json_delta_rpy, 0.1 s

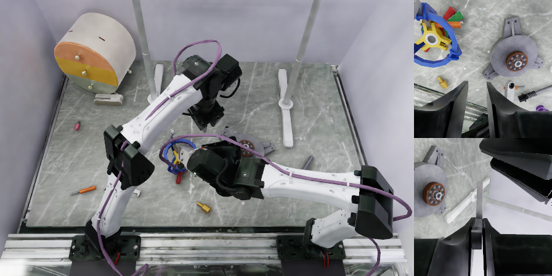R 249 -53 214, 88 7 -47, 47 1 88, 9. L 308 12 212, 29 6 -96, 54 -83 11, 26. Camera -175 42 954, 51 -4 -86, -1 -100 4

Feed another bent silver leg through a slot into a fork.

{"right": {"position": {"x": -1.8, "y": -11.6, "z": 0.6}, "rotation": {"roll": 2.9, "pitch": 1.6, "yaw": -2.2}, "grip": 0.00}, "left": {"grip": 0.29}}
